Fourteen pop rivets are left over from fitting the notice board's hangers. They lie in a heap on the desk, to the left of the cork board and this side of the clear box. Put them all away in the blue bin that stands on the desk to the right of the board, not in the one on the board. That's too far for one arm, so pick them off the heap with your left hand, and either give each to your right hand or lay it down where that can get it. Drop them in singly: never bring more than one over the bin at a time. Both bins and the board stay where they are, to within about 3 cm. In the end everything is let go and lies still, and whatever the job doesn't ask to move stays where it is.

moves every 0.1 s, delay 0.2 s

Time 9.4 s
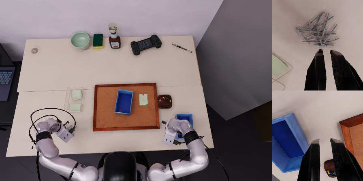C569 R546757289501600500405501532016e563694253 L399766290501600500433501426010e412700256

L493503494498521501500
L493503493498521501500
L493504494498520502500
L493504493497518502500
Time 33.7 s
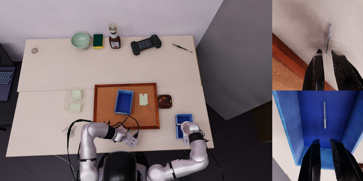C569 R571768296511597519401513495015e564697252 L481778282499600499447498415013e452700280

R488487492494489498500 L466484501500487500500
R479493491494489498500 L466489500499488500500
R470498491494489498500 L463492500499488500500
R463501490494490499500 L463494500499487500500
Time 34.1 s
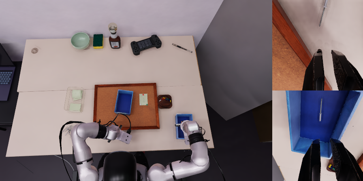C569 R567761295510598517402513482015e564695251 L471772283499600499465499406013e442695278

R460502490495489500500 L463495501500488500500
R459502490496489500500 L462496502500488500500
R460502491496489500500 L462497503500489500500
R459503492496490500500 L463498503500489500500
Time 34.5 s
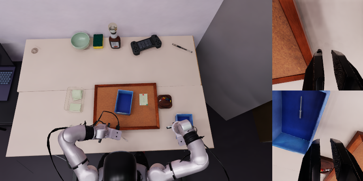C569 R555760292510599513406513469015e563694253 L456770284500600499484499401013e430692272

R460505491496490500500 L462499503499488500500
R461506490496491501500 L462499504500488501500
R462507490496491501500 L461499505500488501500
R461507490496490501500 L461499505500488501500
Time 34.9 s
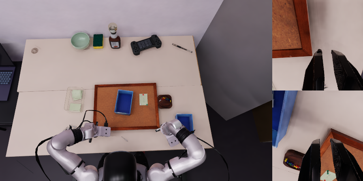C569 R540761290508599511411512456015e560693259 L443769284501600498502498400013e421691264

R462507491496490500500 L461499506500487501500
R462507491496491500500 L461499506500487500500
R462507492496491500500 L460499506500487500500
R462506492497491501500 L460500505500487501500
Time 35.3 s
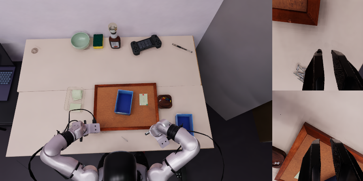C569 R526763287506599508418509443015e554692267 L429769286501600498519498402013e415692258

R462506492497491501500 L460500504500487501500
R462507492497492501500 L459499504500486501500
R462507493497492501500 L459499505500486500500
R463506494497492502500 L465499505500487500500
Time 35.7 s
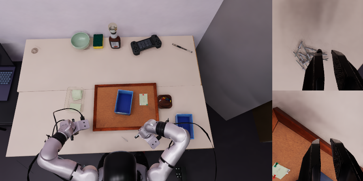C569 R511765284504600506427507432015e544693275 L415769288501600499536498407013e413693254

R466505495498493502500 L472499504500487500500
R471505496498494501500 L479499504500489500500
R476505497498495501500 L484499503500491500500
R485503498499497500500 L490499503501494499500e498506500
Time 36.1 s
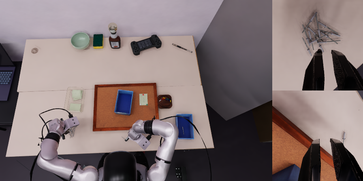C569 R498766281502600503435504424015e533694280 L402768288500600498551499414013e412695253

R489502498499497500500 L491499503501494499500
R489502498498497500500 L489498504501495500500
R489502499499497500500 L488497505501495501500
R491502499499497500500 L491499503500496500500
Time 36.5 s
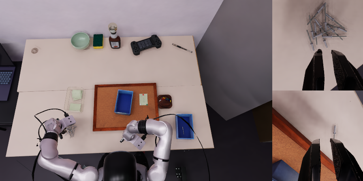C569 R492767281501600502439502421015e527695281 L398769289501600498558498419013e412697254

R492502498 L492500502500496500500
R492502499499498500500 L492500502500496500500
R492502499499498500500 L492500502500496500500
R493502499499498500500 L493500501500497499500
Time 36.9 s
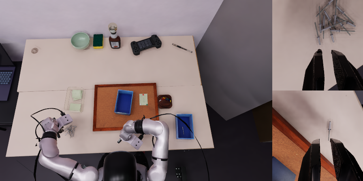C569 R488768280501600501442501419015e523696282 L395768290500600499562499422013e412698255

R496501499 L495500501
L498499501
hold
hold
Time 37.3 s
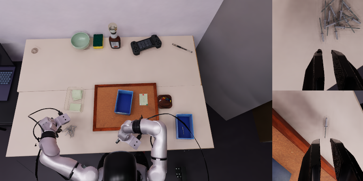C569 R486768280500600501443501418015e521697282 L393768290500600499564499423013e412699256

hold
R502511496 L499511499
R503522492500502500500 L498522498
R503529493 L498527499
